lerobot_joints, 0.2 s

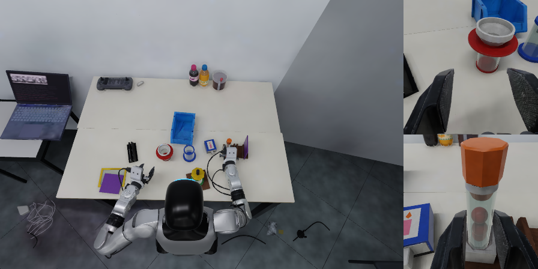R joints -19 -30 10 6 32 11 -11, 403 -200 67, 97 2 -23, 2 -100 -1, 24. L joints 23 55 8 -35 -54 13 0, 267 199 111, 90 -30 -31, -30 -95 5, 51. Camera -102 -35 1129, 48 -2 -88, 0 -100 2
{"right_j1.pos": -19.0, "right_j2.pos": -29.7, "right_j3.pos": 10.4, "right_j4.pos": 5.6, "right_j5.pos": 32.5, "right_j6.pos": 10.7, "right_j7.pos": -10.7, "right_grip.pos": 28, "left_j1.pos": 23.0, "left_j2.pos": 55.3, "left_j3.pos": 8.0, "left_j4.pos": -35.0, "left_j5.pos": -54.4, "left_j6.pos": 13.4, "left_j7.pos": 0.3, "left_grip.pos": 61}

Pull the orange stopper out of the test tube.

{"right_j1.pos": -19.1, "right_j2.pos": -33.7, "right_j3.pos": 9.0, "right_j4.pos": -4.1, "right_j5.pos": 36.8, "right_j6.pos": 19.3, "right_j7.pos": -12.7, "right_grip.pos": 0, "left_j1.pos": 13.4, "left_j2.pos": 59.7, "left_j3.pos": 11.7, "left_j4.pos": -28.7, "left_j5.pos": -66.6, "left_j6.pos": 16.2, "left_j7.pos": -8.1, "left_grip.pos": 60}
